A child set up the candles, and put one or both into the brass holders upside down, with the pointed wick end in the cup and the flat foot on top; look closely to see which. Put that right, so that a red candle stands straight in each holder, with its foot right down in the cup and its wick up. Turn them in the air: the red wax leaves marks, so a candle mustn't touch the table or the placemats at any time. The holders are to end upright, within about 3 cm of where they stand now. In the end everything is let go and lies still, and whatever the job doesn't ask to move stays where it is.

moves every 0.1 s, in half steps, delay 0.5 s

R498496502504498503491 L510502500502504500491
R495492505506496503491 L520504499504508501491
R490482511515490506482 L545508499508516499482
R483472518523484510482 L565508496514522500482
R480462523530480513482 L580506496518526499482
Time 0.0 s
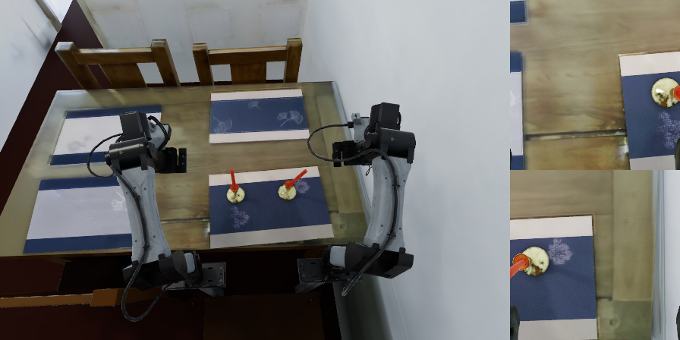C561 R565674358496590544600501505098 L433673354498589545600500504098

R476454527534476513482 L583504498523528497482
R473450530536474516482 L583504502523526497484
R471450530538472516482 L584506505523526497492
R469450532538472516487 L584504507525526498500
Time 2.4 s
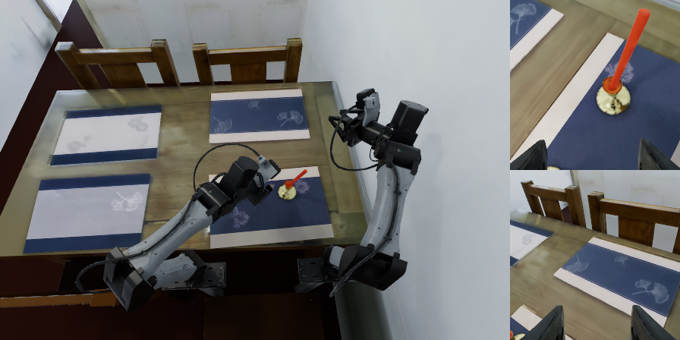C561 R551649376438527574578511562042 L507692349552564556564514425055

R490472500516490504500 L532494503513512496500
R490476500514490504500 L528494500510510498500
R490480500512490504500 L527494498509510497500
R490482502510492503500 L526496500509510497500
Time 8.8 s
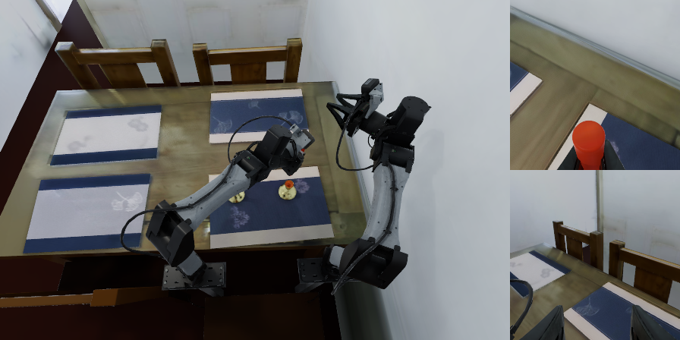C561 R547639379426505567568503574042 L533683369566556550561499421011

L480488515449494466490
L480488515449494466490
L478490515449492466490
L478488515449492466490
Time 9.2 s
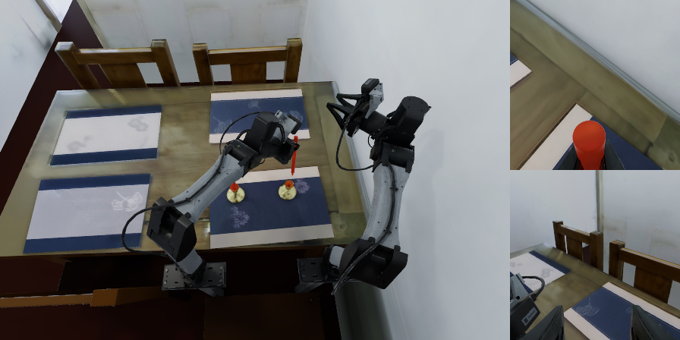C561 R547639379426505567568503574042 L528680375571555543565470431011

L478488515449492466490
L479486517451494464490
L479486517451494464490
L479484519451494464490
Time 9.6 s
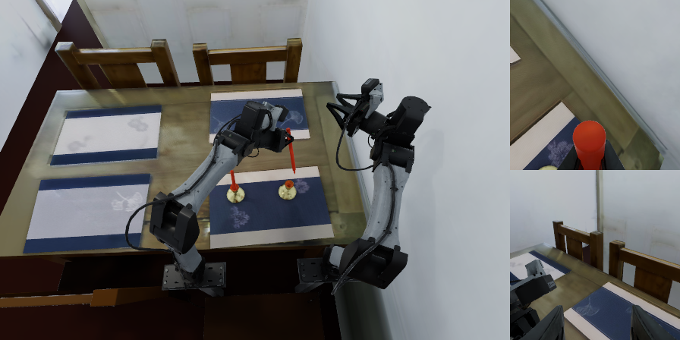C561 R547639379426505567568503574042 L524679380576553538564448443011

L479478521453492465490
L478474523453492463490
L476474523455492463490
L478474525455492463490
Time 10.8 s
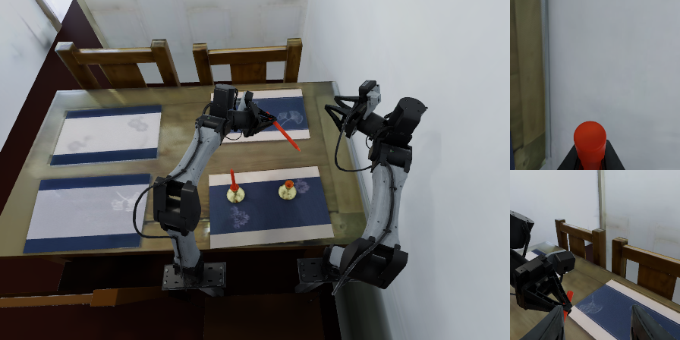C561 R545643379425506566567506574042 L511674397590535528532406513011

R474508500512508498500 L481480515472498473490
R482502501514508500500 L487482508481500481490
R486494500514506500500 L491492503484502485490
R486494498512506500500 L492498501487502490490
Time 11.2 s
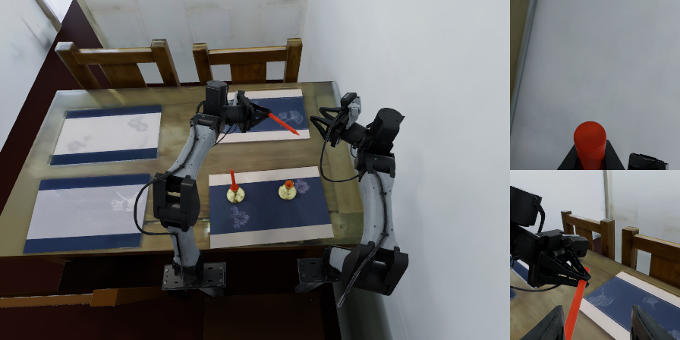C561 R537652378424508564565507576042 L507672401592527528517407533011

R488490496512504500500 L492500501491502491490
R490486497512504500500 L490502500493502493490
R494484497512504500500 L490504500495504495490
R494484497510504501500 L492508499497504495490
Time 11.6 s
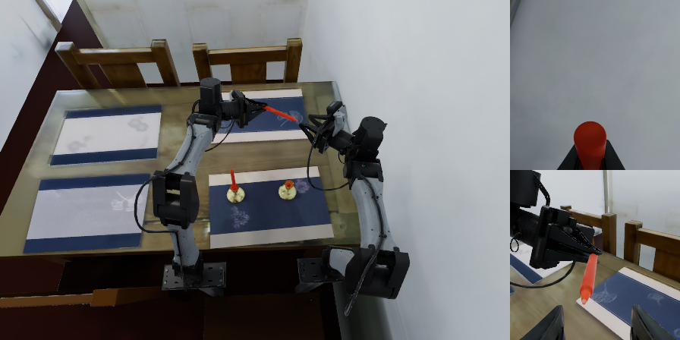C561 R531659378425509565566506575042 L505669405593521530505411545011

R493486495510504501500 L492510497496504497490
R491488495510502501500 L494508497
R493484495510502501500 L495508495
R499480496510502501500 L494508497
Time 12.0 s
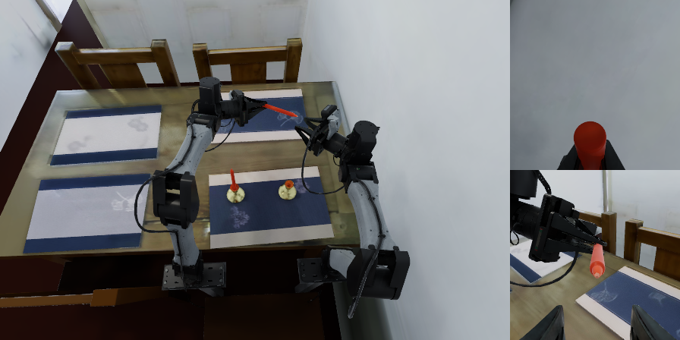C561 R529662378425509566566505575042 L504668406594519530502413549011

R503476496510502501500 L496508497
R503476496510502501500 L498510498
R503478496510502501500 L500508498
R503478496508502501500 L500506500
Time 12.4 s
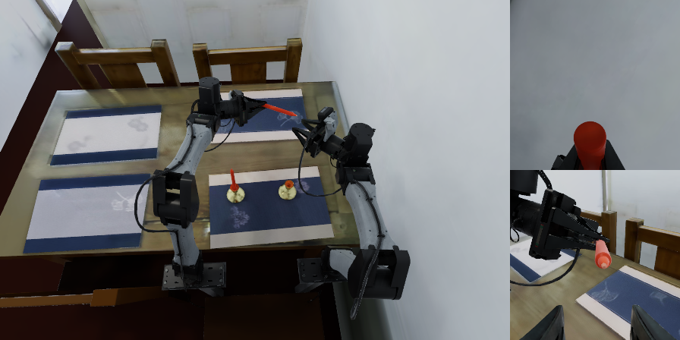C561 R527664378425508566567505574042 L504668406594518529501413550011

R501480496508502501500
R501486496
R500492498
hold
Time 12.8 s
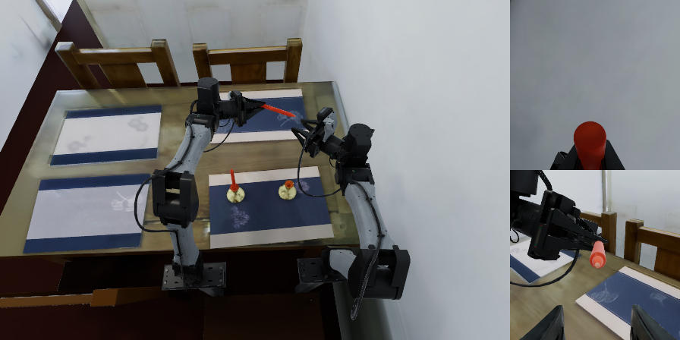C561 R527664378426508566567505574042 L503669405594518528501414550011

hold
R500504500
hold
hold
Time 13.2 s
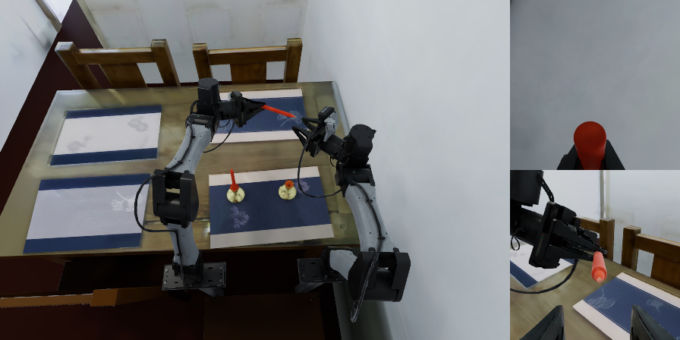C561 R527661377426505567567502574042 L503669405594518528501414551011

hold
R495504507
R488504512
R476504527
R469504542
R464500553500504498500
R465486557504506499500
R470476550506506499500
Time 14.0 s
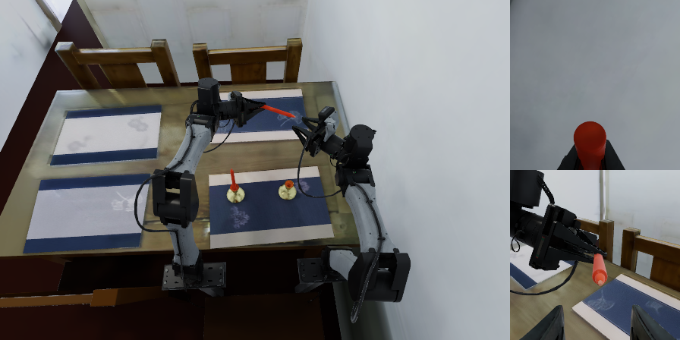C561 R527661377426504567567502574042 L503669405594518528501414551011

R475476545508506499500
R484480536508506501500
R490482529506506501500
R497482520506504501500
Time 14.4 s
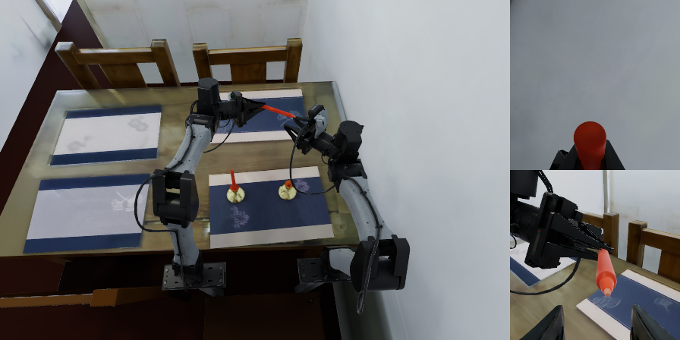C561 R520665382425508566566505575042 L503669405594518528501414551011

R500478514506502501500
R500478512506502501500
R500480510506502501500
R500480510506500501491
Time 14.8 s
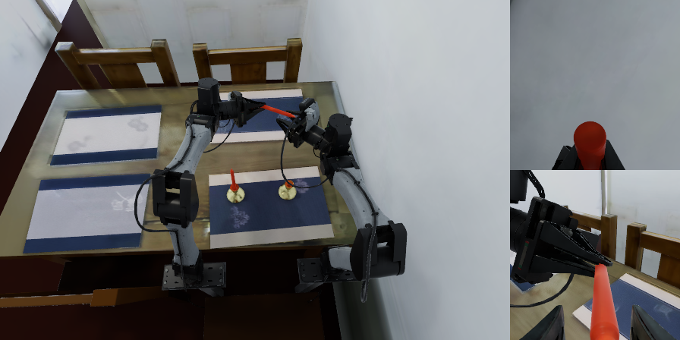C561 R516665387426508567567504574042 L503669405594518528501414551011

R499482510506500501491
R499484508504500501482
R499490504502500500482
R500496502502500500483
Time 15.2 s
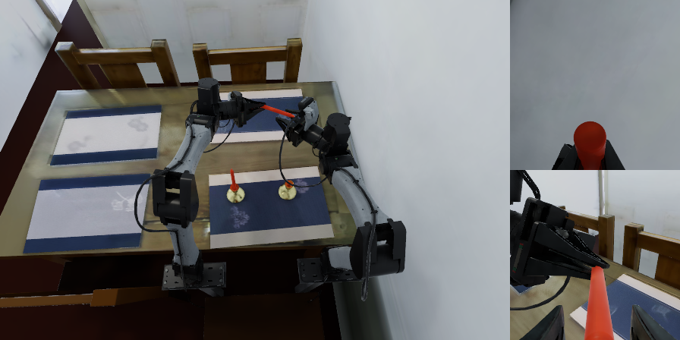C561 R516665388427508568568504573042 L503669405594518528501414551011

R500500500500500500487
R502502500500500500490
R502502502500502500491
R502502500500502500495
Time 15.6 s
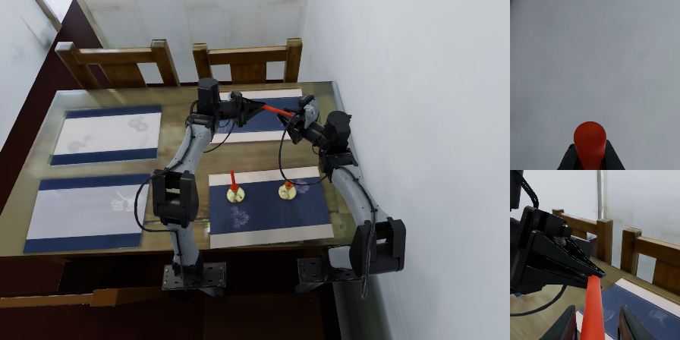C561 R515662389427506568568502573018 L503669405594518528501414551011

R502502500500502500495
R502502500500502500495 L500500498500502500540
L500500498500502500540
L500500498500502500533
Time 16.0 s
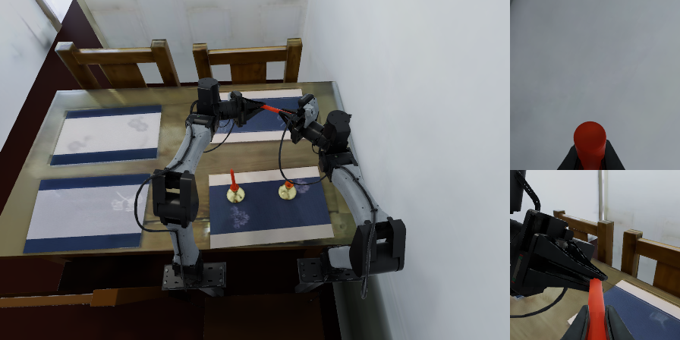C561 R515662389427506568568502573011 L503669405594518528501414551011

L500500498500500500506
R498504498
R498504498
R498504498
R498504498
R498504498 L492498497
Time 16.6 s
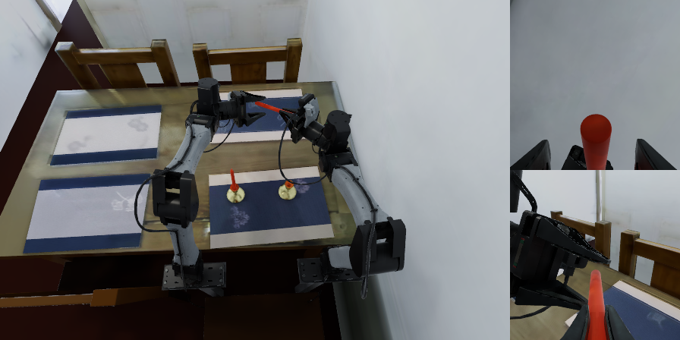C561 R515662390428505569569502572011 L503669405594518528501414550052

R498504498 L485496494
R501508492495498495491 L465492489
R504510488491500493491 L452486483
R510522477480502485491 L446472472
R515526466475506476491 L449456460
R519526456470506469491 L463436448506506499500
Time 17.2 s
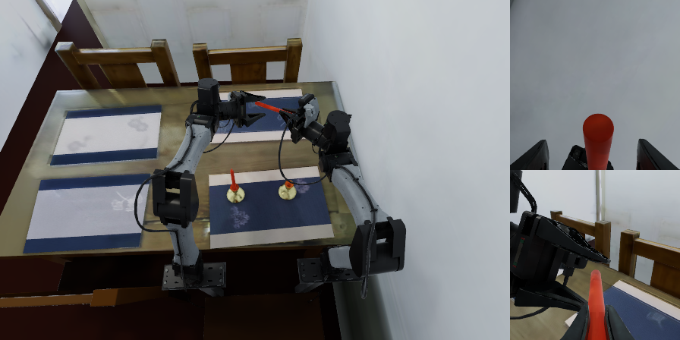C561 R515662390428506569569502572011 L503670405594518528501414551054

R521528453467508465491 L474428442506506499500
R522538451463508462491 L486438447504506499500
R524552447457508461491 L492444456
R525560443455508461491 L497456469
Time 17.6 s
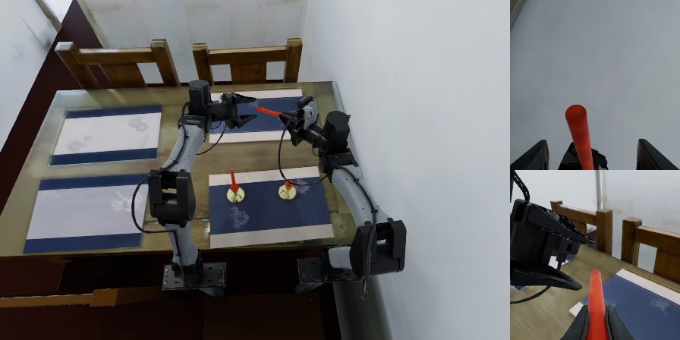C561 R516667388429515568570506572011 L494671405594519530500415553054

R527558441455508461491 L499464478
R527554439455508461491 L498466484
R529552440456508459491 L498464484506500499500
R529556440456508459491 L498464486508500499500
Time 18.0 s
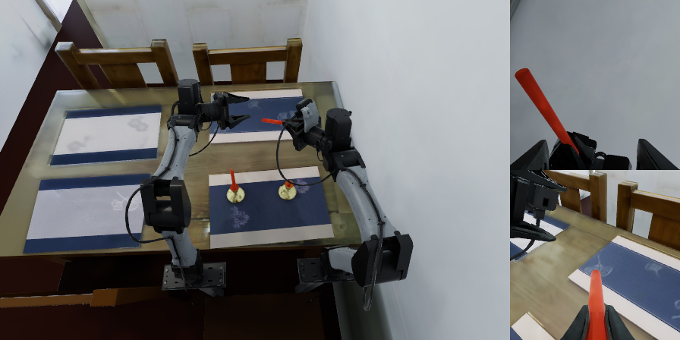C561 R518669383435533568573506568011 L490666400594518529501415552054

R531562440454508459491 L500464486508500499500
R534564438451508460491 L500466488506500499500
R534558438453508461491 L499476492
R534552438453506461491 L501488496
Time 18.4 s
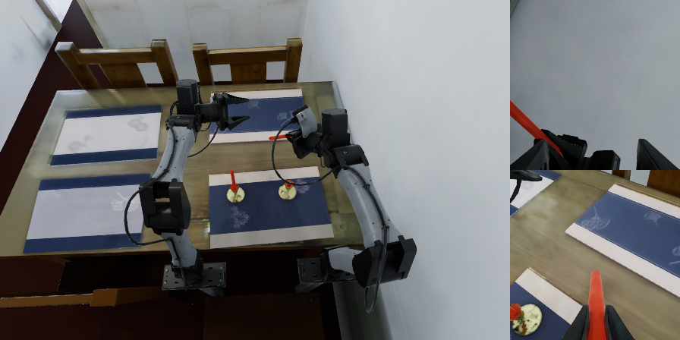C561 R521675375446559561578506563010 L490665399594519528501415553054

R531546440457506463491
R530534450464506470491
R527530456471506477491
R522524463476506482491
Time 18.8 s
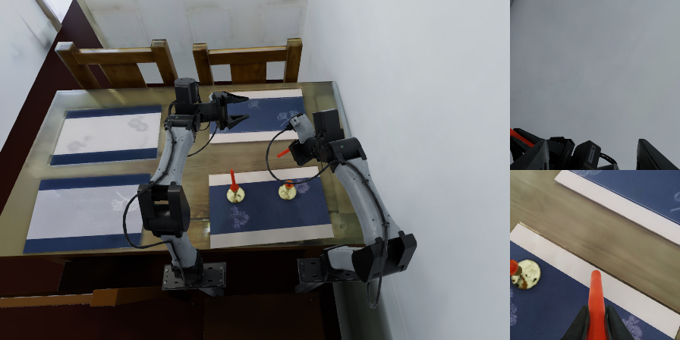C561 R524682369459576550581505559010 L490661397594518528501414550054

R517522468480504485491
R512520472482502487491
R512516475484502487491
R510516477485502490491
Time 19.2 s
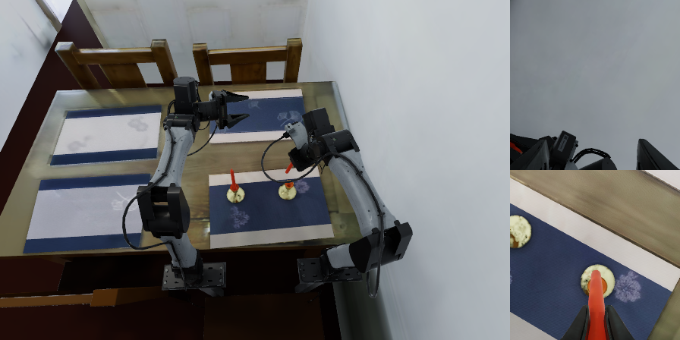C561 R527688363473589536583502556010 L490660397594517528501413550054

R509518479487502492491
R509518481489502492491
R507516483489500494491
R507514483491500495491
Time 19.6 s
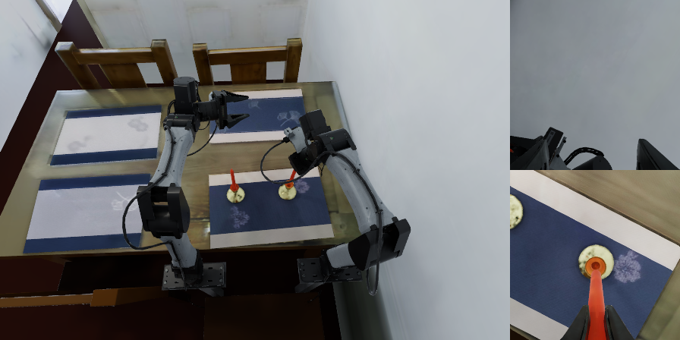C561 R529692360480593530584501554010 L490660397594517528501414550054

R506510485490500497491
R504510484490500497491
R504510484490500497491
R504508484492500497491
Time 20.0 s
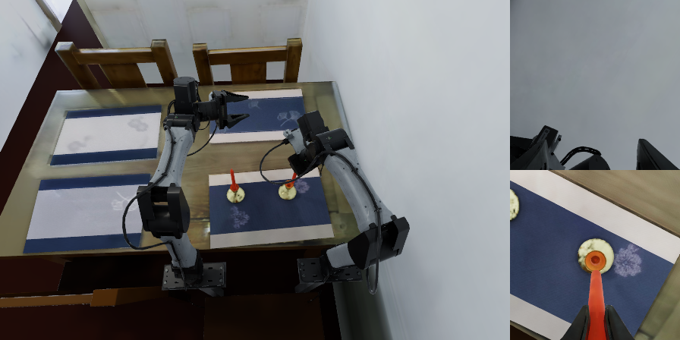C561 R529693359482594528584500554010 L490660397594517528501414550054

R504508486492498497491
R504506488494498497491
R503506492
R501502496
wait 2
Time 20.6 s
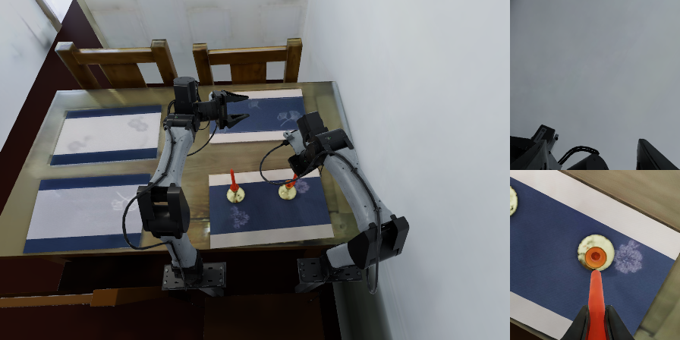C561 R529694359483595526585501553010 L490660397594517528501414550054

hold
hold
R499502506
R497506508
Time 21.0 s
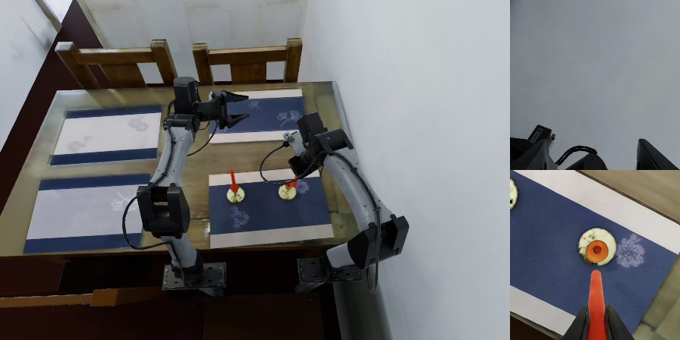C561 R530694357484596524585501553010 L490660397594517528501414550054

R493512517
R488518525
R485522532
R485522534506500503491
R487520530505502505491
R488516526505502505491
R493510521506502503491
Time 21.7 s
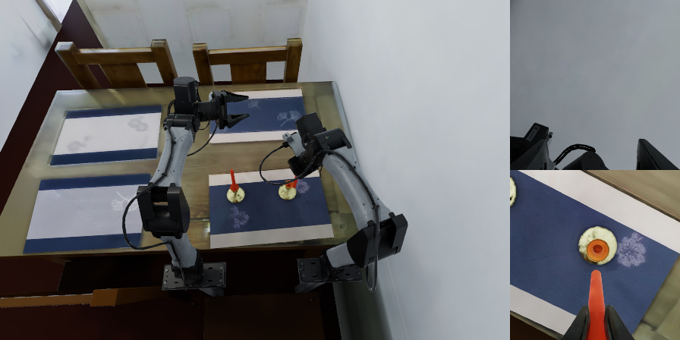C561 R529696358484596523585501553010 L490660397594517528501414550054

R496508516506502503491
R496502512506502503491
R497500510
R497494510506502503491
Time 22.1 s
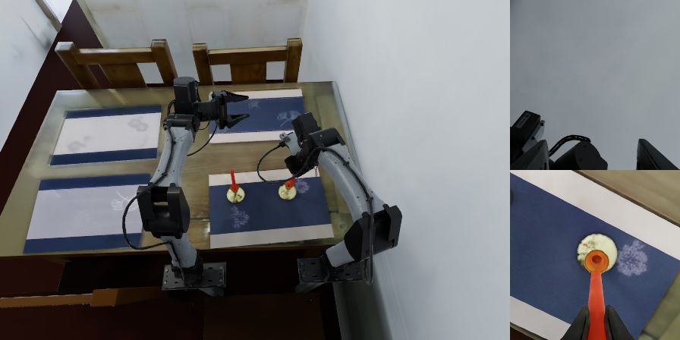C561 R528700361484596522584501554010 L490660397594517528501414550054

R497494510
R499498508
R497502508
R497510508
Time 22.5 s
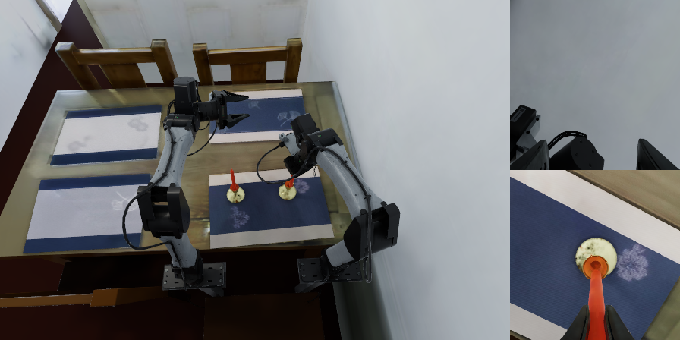C561 R527702362484596522584501554010 L490660397594517528501414550054

R499512508
R499514508
R499516506
R499518504
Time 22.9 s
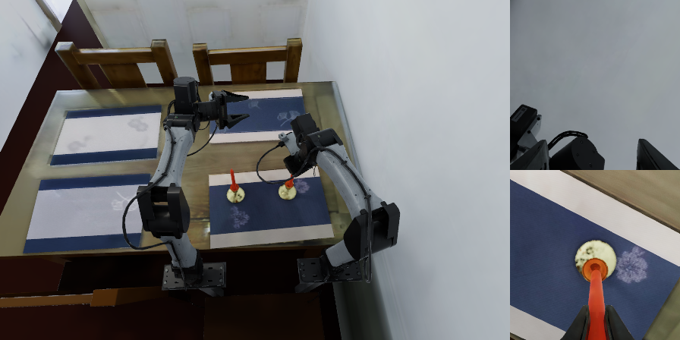C561 R527702363484596523584501554010 L490660397594517528501414551054

R499514504
R499506506
R499504504
R499506504
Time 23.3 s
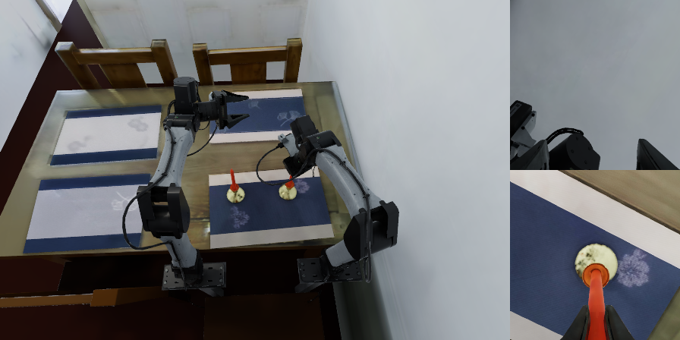C561 R527705363484596523584501554010 L490660397594517528501414551054

R499504504
R499504504
R499506504
R499506504
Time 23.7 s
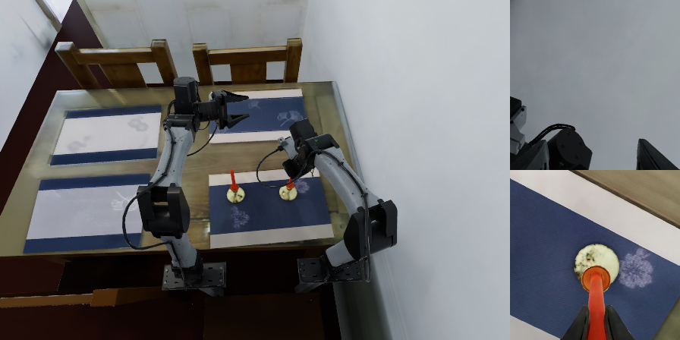C561 R527709363484596523584501554010 L490660397594517528501414551054

R499506504
R499506504
R499506504
R499506504
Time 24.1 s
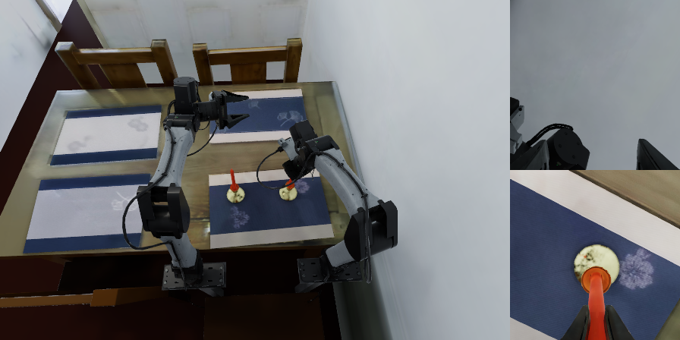C561 R527709363484596523584501554010 L490660397594517528501414551054

R499506504
R499504504
R499504506
R499504506
R499504504
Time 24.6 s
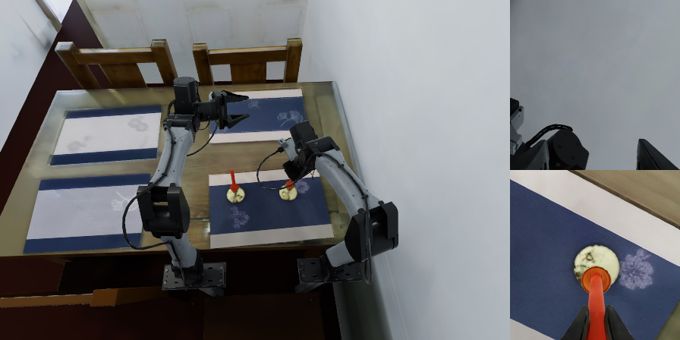C561 R527709362483596524584501554010 L490660397594517528501414551054

R499504504
R499504504
R499504504
R500502502500500500532
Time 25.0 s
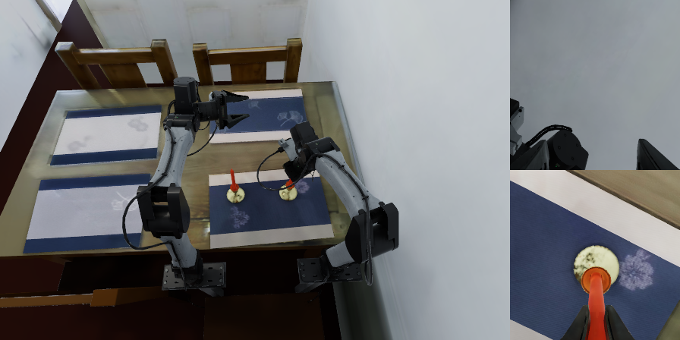C561 R527709362483595525585501553010 L490660397594517528501414551054

R500500500500500500532
R503486494500500500523
R505462491
R511428481
R516398474
R521374467
R527370456
R528394450
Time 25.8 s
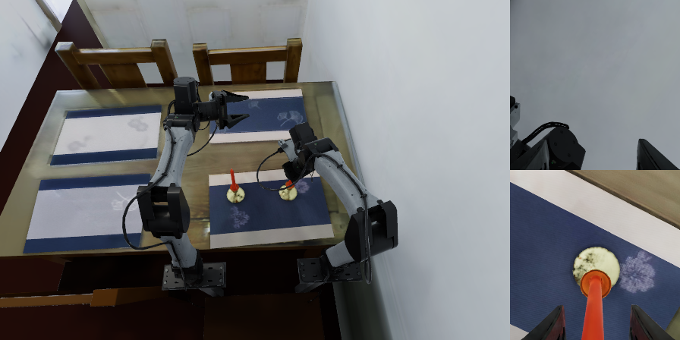C561 R527711363483596524585501553041 L490660397594517528501414551054

R526420449494498497500
R519452454492496497500
R516468464494496497500
R512476472
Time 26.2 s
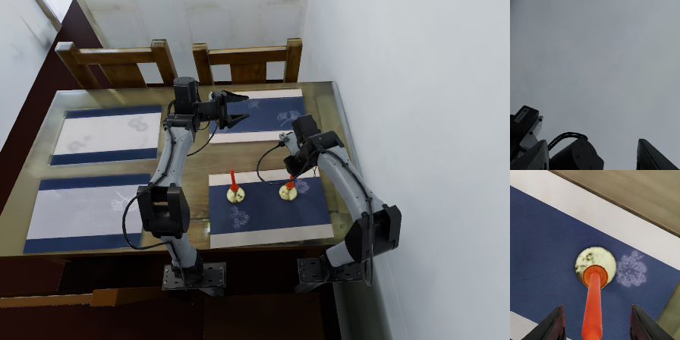C561 R528697363483595527585501553041 L490660397594517528501414551054

R510476477
R507474481
R507474483
R506476487
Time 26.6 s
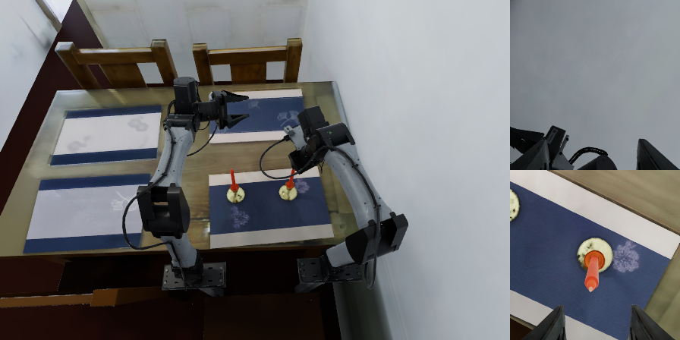C561 R529690360483595526585501552041 L490660397594517528501414551054

R505482491
R503490494
R500496498
hold
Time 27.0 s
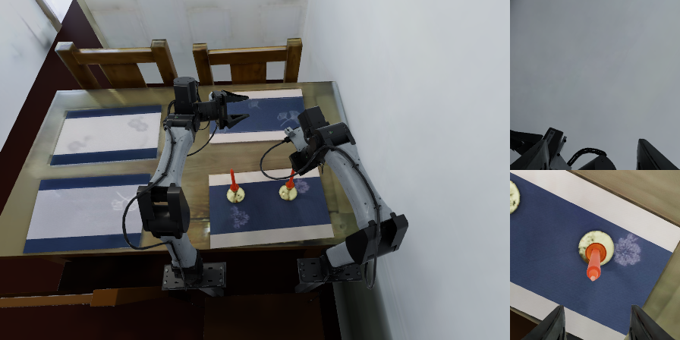C561 R530689358484596524585501552041 L490660397594517528501414551054

hold
hold
hold
hold
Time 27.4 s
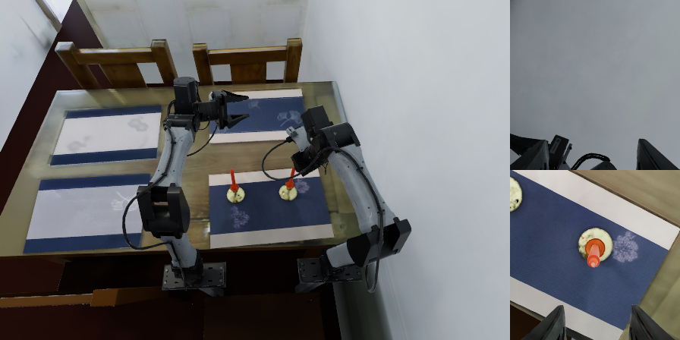C561 R531687356484596525585500553041 L490660397594517528501414551054

hold
hold
hold
hold
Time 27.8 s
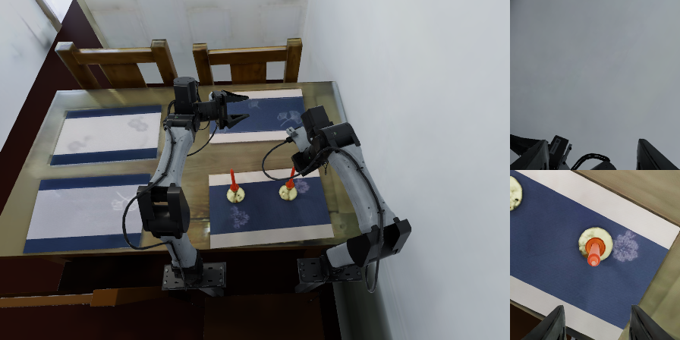C561 R531687356484596525584500553041 L490660397594517528501414551054

hold
hold
hold
hold
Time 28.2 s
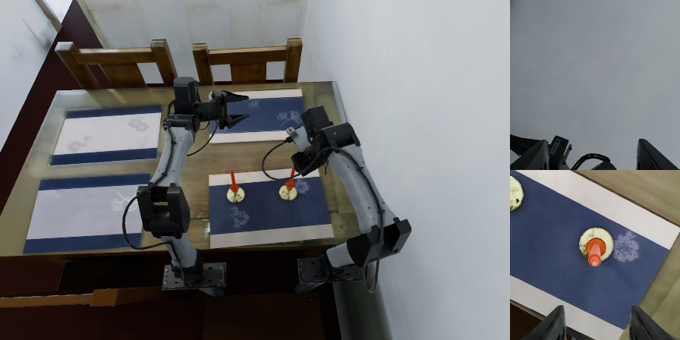C561 R531687356484596525584501554041 L490660397594517528501414551054

hold
hold
hold
hold
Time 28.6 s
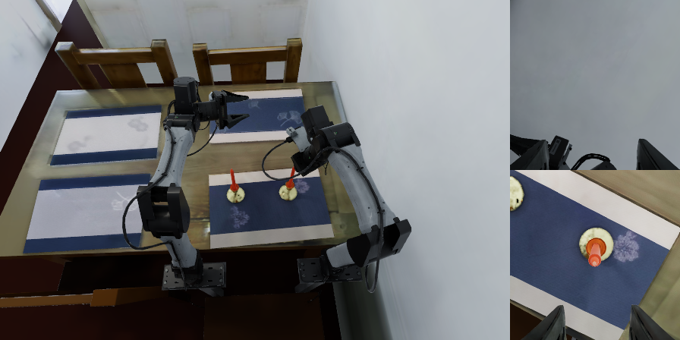C561 R531687356483595525584501554041 L490660397594517528501414551054

done
